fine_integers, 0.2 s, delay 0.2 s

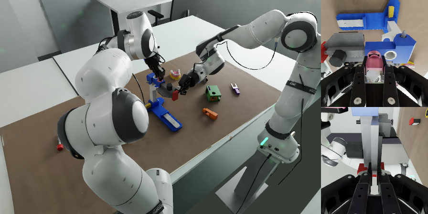R 389 6 222, -25 97 1, -1 1 -100, 9. L 489 40 273, -1 -32 -95, 100 -1 0, 30. Camera -175 522 868, 57 -42 -70, -59 -81 0
38900,557,22215,-15483,-1921,1992,949,48905,3956,27290,20586,20376,-3423,3009

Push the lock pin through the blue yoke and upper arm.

38907,536,22209,-15482,-1918,1995,1,49028,4010,27004,19684,21045,-3000,36
